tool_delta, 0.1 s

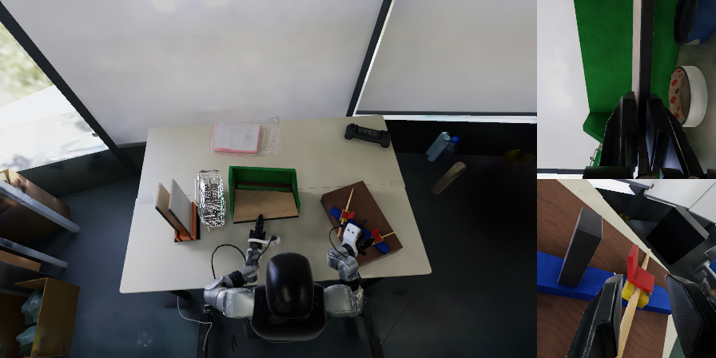R 345 1053 338, 81 28 51, 58 -53 -62, 31. L -48 1097 436, 17 -2 99, 1 100 2, 6. Camera 1175, -2 87 49, 100 2 0

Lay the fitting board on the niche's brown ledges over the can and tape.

R500500500500500500499 L498495517503501500494
